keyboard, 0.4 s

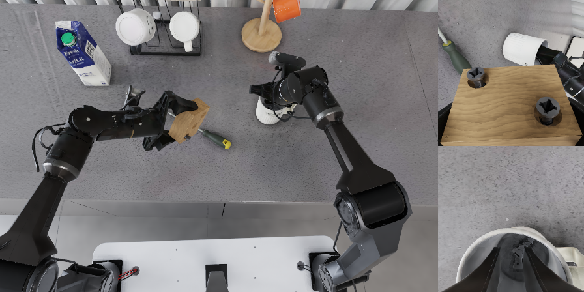R 156 704 386, -12 93 36, 99 16 -7, 20. L -78 614 273, 76 57 30, 42 -80 43, 88. Camera 789, 1 94 33, 100 -1 0

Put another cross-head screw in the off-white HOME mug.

R> a30 r44 s13 i9 q2 j5 x1 L> x41
